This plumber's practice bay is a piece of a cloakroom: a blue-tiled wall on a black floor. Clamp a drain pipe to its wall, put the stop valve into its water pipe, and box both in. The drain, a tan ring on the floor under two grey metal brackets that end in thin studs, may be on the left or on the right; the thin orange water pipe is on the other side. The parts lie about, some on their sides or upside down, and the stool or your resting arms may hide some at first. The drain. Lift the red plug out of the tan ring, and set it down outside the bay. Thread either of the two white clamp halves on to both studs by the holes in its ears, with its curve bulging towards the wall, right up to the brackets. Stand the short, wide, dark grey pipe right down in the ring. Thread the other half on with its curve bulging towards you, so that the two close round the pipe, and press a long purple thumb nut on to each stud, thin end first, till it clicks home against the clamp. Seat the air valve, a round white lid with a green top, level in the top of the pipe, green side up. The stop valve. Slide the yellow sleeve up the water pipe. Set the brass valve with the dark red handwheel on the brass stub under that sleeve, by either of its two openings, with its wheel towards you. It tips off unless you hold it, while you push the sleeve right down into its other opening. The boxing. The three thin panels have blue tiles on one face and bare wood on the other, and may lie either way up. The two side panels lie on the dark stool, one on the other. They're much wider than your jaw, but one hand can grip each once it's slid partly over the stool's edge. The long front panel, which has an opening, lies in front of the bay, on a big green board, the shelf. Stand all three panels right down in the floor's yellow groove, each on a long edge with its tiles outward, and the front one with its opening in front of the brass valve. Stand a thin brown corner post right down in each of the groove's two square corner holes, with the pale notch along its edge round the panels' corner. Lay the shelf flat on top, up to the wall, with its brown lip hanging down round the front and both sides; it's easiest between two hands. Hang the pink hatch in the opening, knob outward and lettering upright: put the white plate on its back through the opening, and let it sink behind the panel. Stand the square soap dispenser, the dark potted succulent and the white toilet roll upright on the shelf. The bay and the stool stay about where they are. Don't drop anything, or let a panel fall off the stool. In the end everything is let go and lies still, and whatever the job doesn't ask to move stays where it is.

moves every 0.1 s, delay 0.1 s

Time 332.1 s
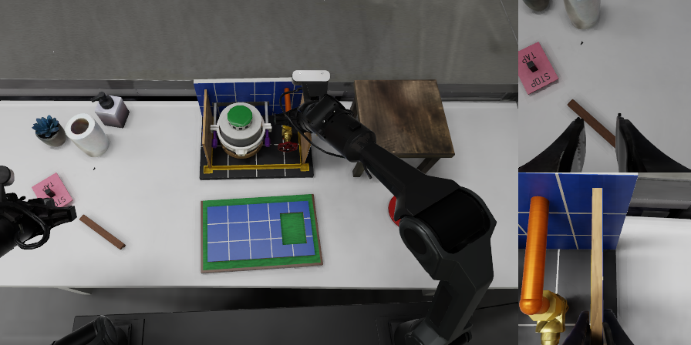C566 R527677365499581559600499503006 L408642297491581558599500515020

R501499498
hold
hold
hold
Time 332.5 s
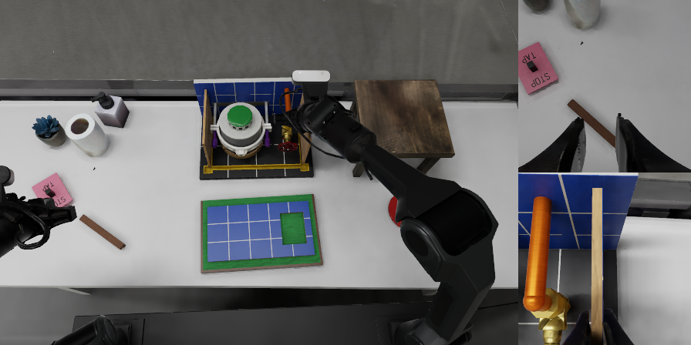C566 R527677364499581559600499503006 L408642297491581558599500515020

hold
R500503499
R500506499
R500505499
R499503500
R499505501
R498507501
